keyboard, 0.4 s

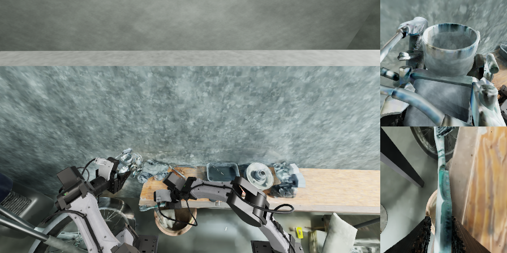R -138 859 271, -55 83 -8, -17 -2 99, 23. L -297 620 329, 42 49 76, 89 -4 -46, 54. Camera 869, -2 73 69, 100 2 0

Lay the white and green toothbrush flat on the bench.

L> x40
